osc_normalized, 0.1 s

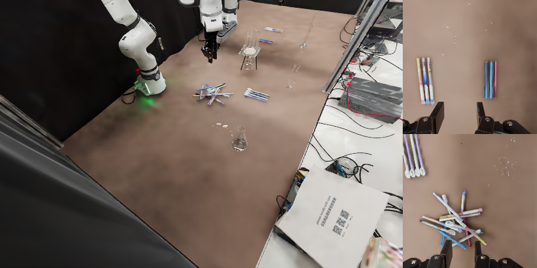R 426 -448 326, -5 6 -100, -9 -99 -5, 30. L 446 478 268, -5 1 -100, 1 -100 -1, 43. Camera 886 -1148 840, -38 45 -81, 82 56 -8

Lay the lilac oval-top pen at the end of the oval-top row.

[-0.095, 0.036, -0.109, -0.010, -0.003, 0.006, 0.32, -0.074, -0.023, -0.110, -0.003, -0.007, -0.006, 0.01]
